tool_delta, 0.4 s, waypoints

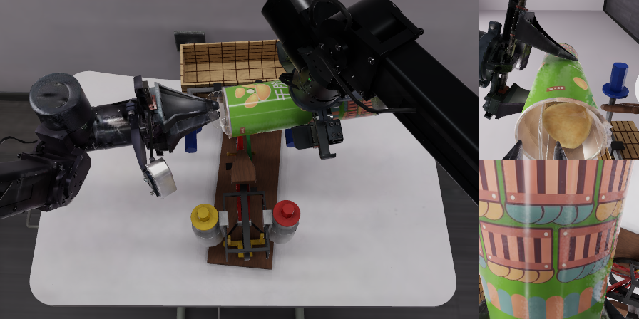R 82 594 362, -5 94 34, 17 34 -93, 68. L -39 584 341, 99 0 16, 0 100 1, 22. Camera 866, 0 91 42, 100 0 0

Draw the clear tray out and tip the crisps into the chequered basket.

R499500500500500500459 L498501501500499499501
